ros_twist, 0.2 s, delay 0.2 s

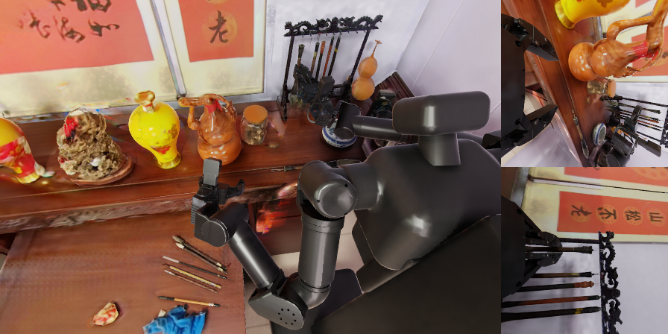R 680 110 502, 95 24 21, 24 -97 0, 13. L 271 442 351, 76 -31 -57, -36 -93 2, 103. Camera -285 424 1173, 58 -7 -81, -12 -99 0

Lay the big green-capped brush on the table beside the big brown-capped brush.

right_twist: {linear: {x: -0.017, y: -0.001, z: -0.002}, angular: {x: 0.00, y: 0.00, z: 0.00}}
right_gripper: {position: 0.000}
left_twist: {linear: {x: 0.000, y: 0.000, z: 0.000}, angular: {x: 0.00, y: 0.00, z: 0.00}}
left_gripper: {position: 0.103}
